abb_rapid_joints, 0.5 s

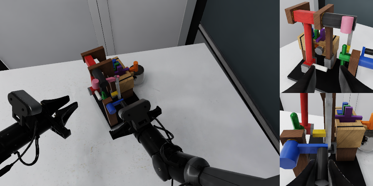R joints 43 95 -37 32 -38 -14, 360 -56 170, 88 34 -34, 36 -93 0, 14. L joints -10 88 -41 58 -41 -50, 375 106 224, 68 -69 -25, -71 -70 -1, 30. Camera 81 -54 646, 57 -9 -81, -16 -99 0
T_ROB_R: MoveAbsJ [43.3,95.1,-37.3,32.3,-38.1,-13.9], vmax, fine, tool0;
T_ROB_R: g_MoveTo 13.8;
T_ROB_L: MoveAbsJ [-9.5,88.2,-40.9,58.5,-41.4,-49.6], vmax, fine, tool0;
T_ROB_L: g_MoveTo 29.9;

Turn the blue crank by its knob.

T_ROB_R: MoveAbsJ [43.3,95.1,-37.3,32.2,-38.1,-13.8], vmax, fine, tool0;
T_ROB_R: g_MoveTo 0.0;
T_ROB_L: g_MoveTo 30.0;
